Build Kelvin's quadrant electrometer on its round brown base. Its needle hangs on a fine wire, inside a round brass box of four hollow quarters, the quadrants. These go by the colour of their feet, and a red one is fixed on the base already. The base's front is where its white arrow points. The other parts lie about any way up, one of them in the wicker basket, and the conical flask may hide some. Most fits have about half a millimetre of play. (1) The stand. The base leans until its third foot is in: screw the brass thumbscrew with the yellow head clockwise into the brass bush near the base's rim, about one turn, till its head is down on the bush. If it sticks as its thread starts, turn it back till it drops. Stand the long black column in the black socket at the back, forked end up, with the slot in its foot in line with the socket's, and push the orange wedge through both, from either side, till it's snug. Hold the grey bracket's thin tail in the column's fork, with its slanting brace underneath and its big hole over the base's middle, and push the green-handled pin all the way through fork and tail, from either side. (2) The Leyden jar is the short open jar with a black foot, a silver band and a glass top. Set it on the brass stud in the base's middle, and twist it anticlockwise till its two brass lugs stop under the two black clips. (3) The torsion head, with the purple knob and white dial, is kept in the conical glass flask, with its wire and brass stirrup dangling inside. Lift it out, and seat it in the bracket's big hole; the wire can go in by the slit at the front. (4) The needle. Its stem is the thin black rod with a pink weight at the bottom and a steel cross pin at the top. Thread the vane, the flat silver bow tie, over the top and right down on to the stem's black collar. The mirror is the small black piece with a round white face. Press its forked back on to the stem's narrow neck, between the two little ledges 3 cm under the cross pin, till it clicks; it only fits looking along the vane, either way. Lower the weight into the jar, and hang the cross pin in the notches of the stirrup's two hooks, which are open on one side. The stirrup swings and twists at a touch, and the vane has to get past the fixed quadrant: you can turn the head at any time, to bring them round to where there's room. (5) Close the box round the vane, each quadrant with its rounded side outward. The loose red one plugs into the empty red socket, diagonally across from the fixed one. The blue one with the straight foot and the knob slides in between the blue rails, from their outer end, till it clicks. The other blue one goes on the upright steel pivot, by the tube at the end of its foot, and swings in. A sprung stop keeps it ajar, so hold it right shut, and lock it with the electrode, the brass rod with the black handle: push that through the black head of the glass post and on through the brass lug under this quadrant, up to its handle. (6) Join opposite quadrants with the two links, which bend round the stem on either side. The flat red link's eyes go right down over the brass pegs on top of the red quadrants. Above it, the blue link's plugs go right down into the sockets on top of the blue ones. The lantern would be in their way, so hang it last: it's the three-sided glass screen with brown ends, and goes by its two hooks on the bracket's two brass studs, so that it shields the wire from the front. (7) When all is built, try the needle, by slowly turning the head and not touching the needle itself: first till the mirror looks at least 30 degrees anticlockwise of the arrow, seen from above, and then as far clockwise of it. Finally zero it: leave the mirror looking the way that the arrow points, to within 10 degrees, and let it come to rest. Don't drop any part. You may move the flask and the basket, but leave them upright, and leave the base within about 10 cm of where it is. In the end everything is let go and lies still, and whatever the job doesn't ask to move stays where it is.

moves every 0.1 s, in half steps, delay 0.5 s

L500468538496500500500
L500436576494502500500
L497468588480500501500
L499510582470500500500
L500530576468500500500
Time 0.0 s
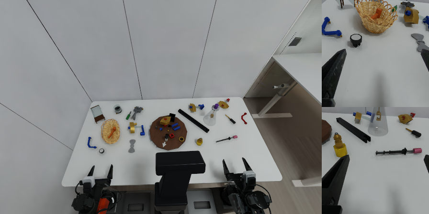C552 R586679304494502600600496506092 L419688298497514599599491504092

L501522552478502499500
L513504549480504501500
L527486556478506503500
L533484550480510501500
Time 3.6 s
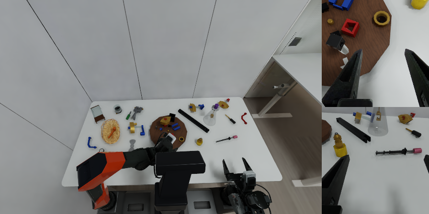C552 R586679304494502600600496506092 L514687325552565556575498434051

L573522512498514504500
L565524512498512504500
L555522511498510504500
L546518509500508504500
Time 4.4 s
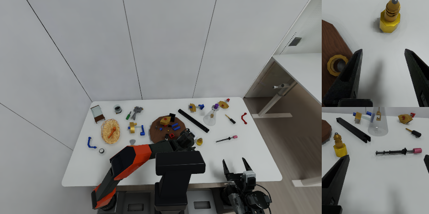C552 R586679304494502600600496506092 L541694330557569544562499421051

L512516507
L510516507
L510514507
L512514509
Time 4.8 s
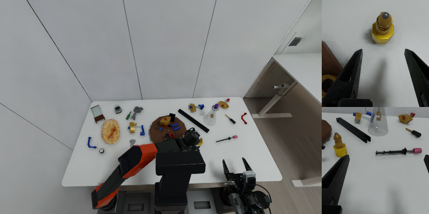C552 R586679304494502600600496506092 L547696332558570542559499419051

L510514507
L504510504
L502506502
hold
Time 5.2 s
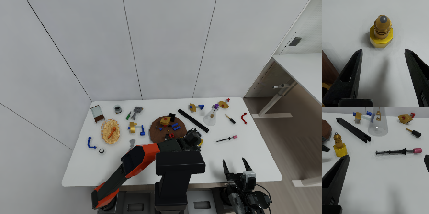C552 R586679304494502600600496506092 L549698332558570542559499419051

hold
L500506502
L500504502
hold
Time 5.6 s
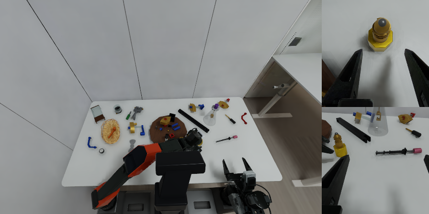C552 R586679304494502600600496506092 L550700333558570541558499419051

hold
hold
L508512508
L513518513500502500500
L515522515
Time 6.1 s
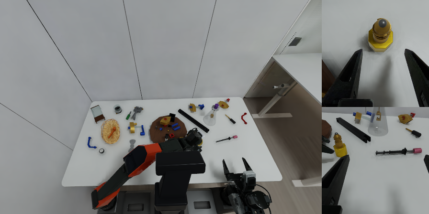C552 R586679304494502600600496506092 L550700333558570541558500419051

L511518513500502500500
L509512511
L510510509
L510506507
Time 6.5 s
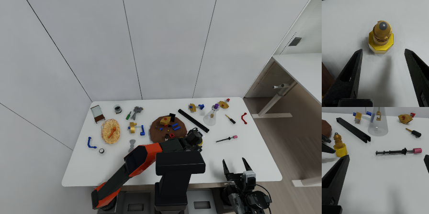C552 R586679304494502600600496506092 L551701334558570541558500418051

L508508504
L508510506
L508508506
L504506504
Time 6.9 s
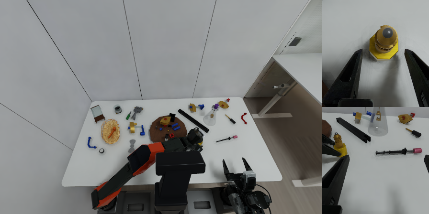C552 R586679304494502600600496506092 L554704336558570540557500418051

hold
L500498500500500500460
L500498500500500500460
L500498500500500500464
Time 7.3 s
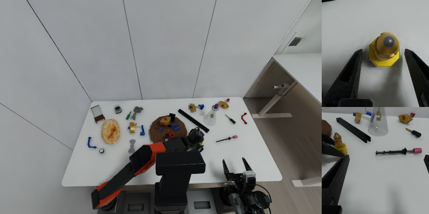C552 R586679304494502600600496506092 L555706337559570540557500418051

L500498500500500500468
L502498500500500500468
L502498500500500500468
hold
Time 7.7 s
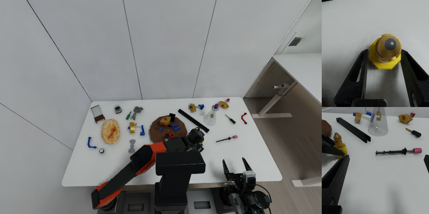C552 R586679304494502600600496506092 L555707338559570540557500418035

hold
hold
hold
L502480498
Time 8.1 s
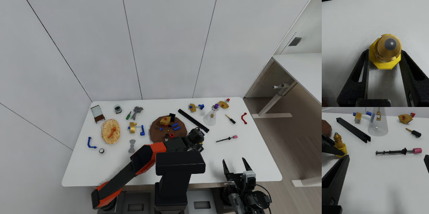C552 R586679304494502600600496506092 L555707338558571540557500418033

L502464498502500498490
L504452500
L504446500
L504456502
L504474502
L502486500
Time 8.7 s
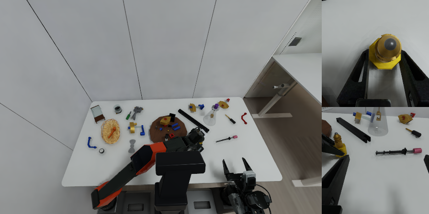C552 R586679304494502600600496506092 L555706338557572540557500418033

L502490500
L502490500
L502490500
L502490500
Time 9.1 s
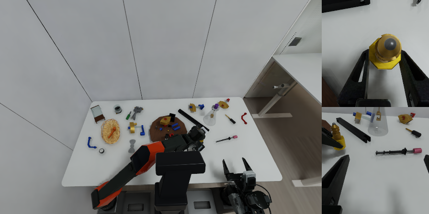C552 R586679304494502600600496506092 L555700338558571540557500418033

L502490500
L502494500
hold
hold
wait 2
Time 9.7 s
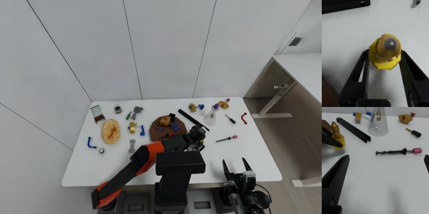C552 R586679304494502600600496506092 L555699338558571540557500418033

R498490500 L490490505493490490490
R498480500500498500500 L479480513485480479490
R500484500 L471474514483478475490
R498494502 L471476516485476477490
R497474516506500500500 L475482511487480481490
R498446530512500501500 L480488507489486485490
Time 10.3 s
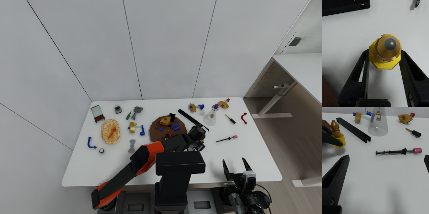C552 R585679304494502600600496507092 L556698338559570541558498419033

R498442540512500501500 L482490507489488485490
R496468536 L486492507493490490490
R495482548494500500500 L486490507493490490490
R495478562490500499500 L486490505491490487490
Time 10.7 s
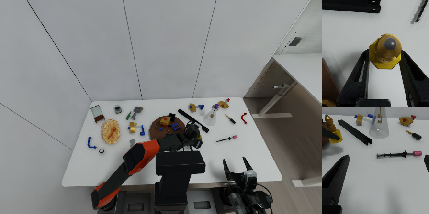C552 R585675304493500600600496507092 L552694340564564543568480430033

R496476574488500499500 L484486507489488485490
R497494562486500499500 L488490507493490490490
R500510568480504499500 L486488507491490485490
R498518576478502499500 L482486507487486481490
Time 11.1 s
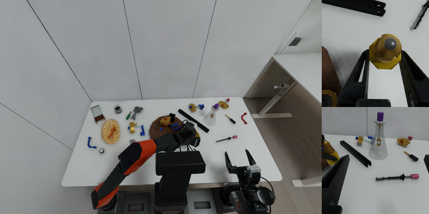C552 R585663309492489599600496507092 L549691341566561545571469437033

R490520572478498499500 L479488509489486485490
R474512565482490503494 L479484511487486481490
R457492560489482509494 L477480511483484477490
R437488547495472514488 L471476512483482475490
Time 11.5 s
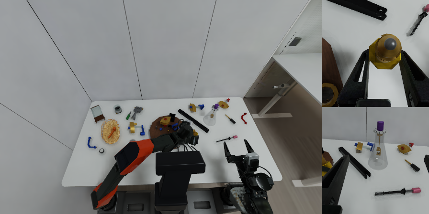C552 R584658320493491599600495507092 L547689341568557546572458445033

R426498534495466516491 L473476513483482473490
R422504528493464516487 L473476511481482473490
R422504526491464516491 L471478510481482475490
R424504526491464516488 L473476513481484473490
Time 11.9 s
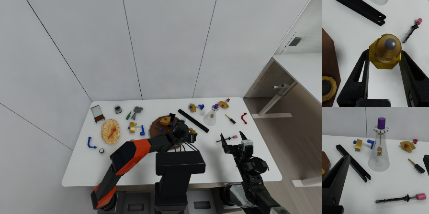C552 R582657331490499600600497510089 L543685343571552548571443458033

R424502526491466516492 L473476513481486473490
R424504528489466513488 L471478512481486473490
R420504526489464513491 L471476512481486473490
R422506526489466513487 L471476510482486471490
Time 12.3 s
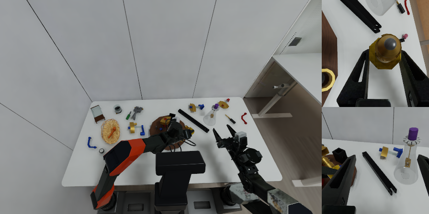C552 R569655337469497595595508531074 L538681345573545551563426476033

R422506526487466511491 L471476512482486471490
R422508526485464511493 L471476510481488473490
R424504528487464511500 L471476512481488473490
R424508528485466509500 L471474512482488471490
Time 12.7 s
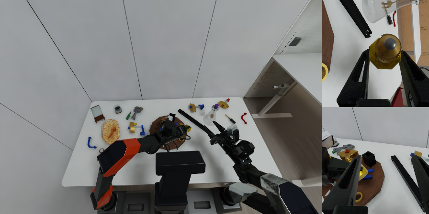C552 R555653340448496585583519552059 L534676347576538553548413493033

R424510528483466509500 L471476512482490471490
R422508526483466509500 L471476512482490471490
R422508528484466507500 L471476512482490471490
R422508526484466505500 L471474510484492469490
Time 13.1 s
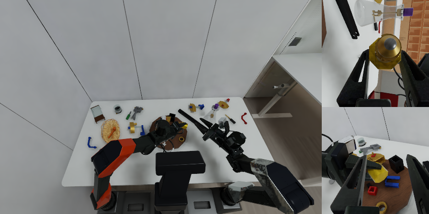C552 R540651344429494570566530569048 L528671348578529556529405510033

R422510526484466505500 L471474512482494469490
R449512517490478503500 L469476512482494471490
R477516513494492500500 L469474512482494471490
R494514506 L469474512482494469490
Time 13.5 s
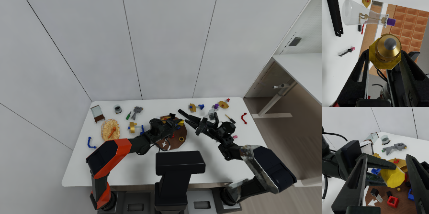C552 R527649348415493552545540580047 L523665350579521558507404526033

R496504500 L469474512482494469490
L471476512483496473490
L475478511487498477490
L479482509491498479490
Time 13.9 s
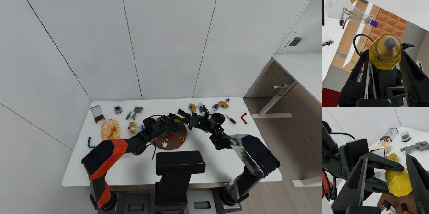C552 R516649351407493537530546584047 L518660352579511560484409539033

L488492505495500490490
L492496506494500492490
L490494505493500490490
L488492505495500490490
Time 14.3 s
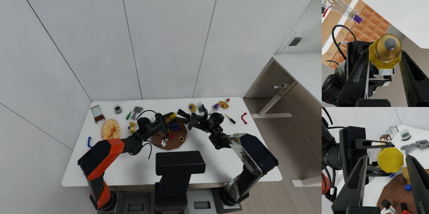C552 R515650352407494536529547583047 L513655354579503561465421549033

L486490505495500490490
L488488505493500488490
L490492505494500492490
L494498504
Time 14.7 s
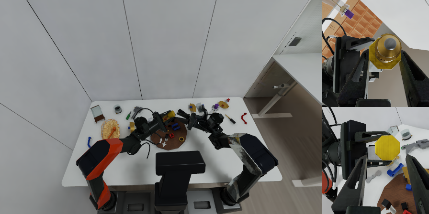C552 R515650351407494536529547583047 L511652355579499562457427553033

hold
hold
hold
R484496507
